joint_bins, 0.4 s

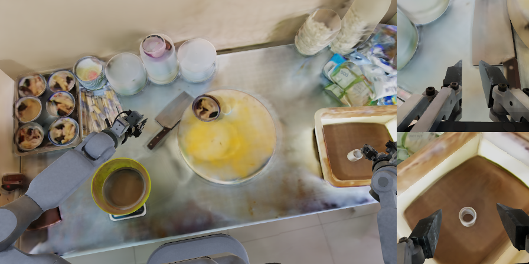R joints -157 29 129 106 127 -41 47, 334 -722 214, 46 -45 -77, -69 -72 0, 66. L joints 133 45 -86 -96 -86 21 0, 634 106 133, 57 -44 -70, -74 -64 -20, 20. Camera 151 -38 1280, 32 -5 -95, -16 -99 0

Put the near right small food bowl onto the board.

128 128 128 128 128 128 128 190 125 91 131 136 90 136 124 59
